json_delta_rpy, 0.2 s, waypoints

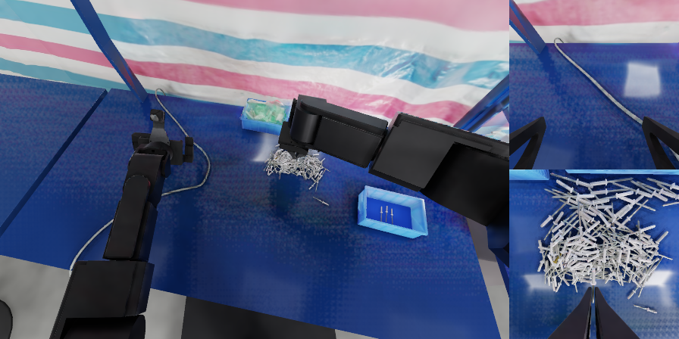R 569 -96 64, 0 1 -100, -25 -97 -1, 3. L 616 252 77, 85 5 -52, -1 -99 -13, 99. Base. Camera 221 23 584, 50 -1 -86, -1 -100 1

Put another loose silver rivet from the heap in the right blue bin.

{"right": {"position": {"x": -1.3, "y": -5.2, "z": 2.5}, "rotation": {"roll": 0.0, "pitch": -0.3, "yaw": 0.0}, "grip": 0.00}, "left": {"position": {"x": 0.1, "y": 0.0, "z": 0.1}}}
